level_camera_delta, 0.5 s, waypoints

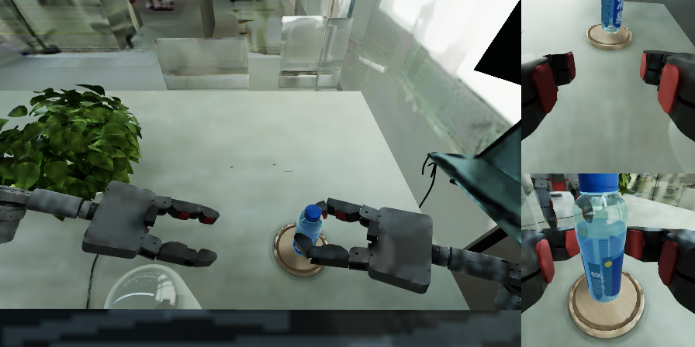R 125 600 346, -86 27 43, 44 -1 90, 41. L -138 644 326, 86 50 3, 4 0 -100, 106. Base. Head 0 49. Camera 747, 0 75 66, 100 0 0

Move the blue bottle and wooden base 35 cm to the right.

R495508503500500501531 L500500500500500500500 B500500501 E500500
